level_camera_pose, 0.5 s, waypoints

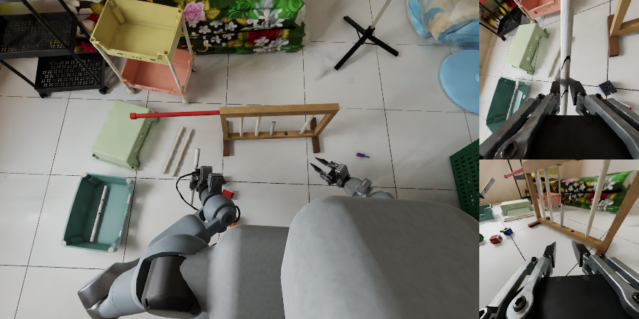R 323 1065 296, -68 34 65, 69 0 72, 33. L -175 1001 226, -41 73 55, 90 42 11, 16. Camera 1201, 0 96 28, 100 0 0
R581766324432534565569500572033 L456750306459573555590542511016

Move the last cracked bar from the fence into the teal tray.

R581766324432534565569500572034 L409754292441575531580559509000
